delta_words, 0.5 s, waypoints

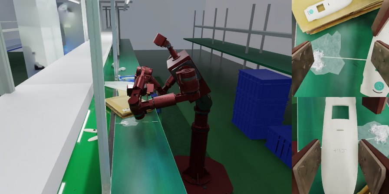R -15 610 1581, -6 75 -66, -100 0 9, 36. L -75 582 1535, -9 90 42, 98 2 18, 59. Base. Head 6 60. Camera 762, 0 34 94, 100 0 0

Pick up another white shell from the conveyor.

R right 0 close 36 L left 156 down 24 near 44 tipaway 4 ccw 49 tipright 4 close 1 E500500
